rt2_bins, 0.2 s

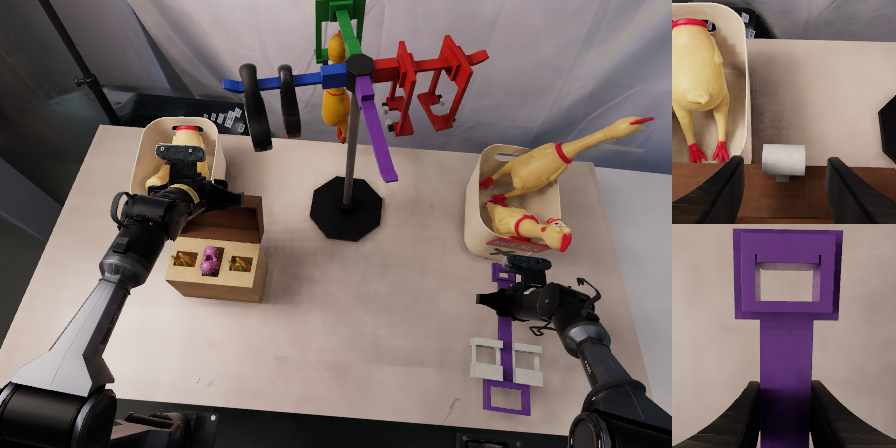R 304 -346 86, 27 0 -96, -4 -100 -1, 26. L 432 271 247, 68 0 -73, 0 -100 1, 49. Camera 53 10 902, 44 2 -90, 9 -100 2

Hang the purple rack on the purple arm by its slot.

0 127 144 134 129 122 133 255 120 126 134 128 129 128 127
